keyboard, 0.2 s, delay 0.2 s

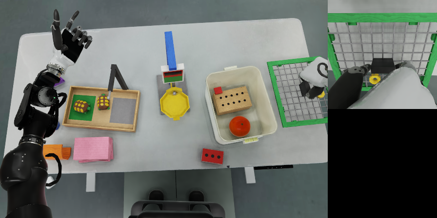R 443 825 320, 12 99 0, -9 1 100, 45, tips 34 93 227, 44 156 226, 11 109 168, -6 123 161, -22 138 155. L -290 634 482, 52 -60 61, 15 77 63, 94, tips -70 60 227, -75 178 213, -16 105 170, 1 120 164, 17 134 159. Camera 869, -5 96 29, 100 5 0

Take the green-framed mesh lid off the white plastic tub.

R> a1 f8 x18
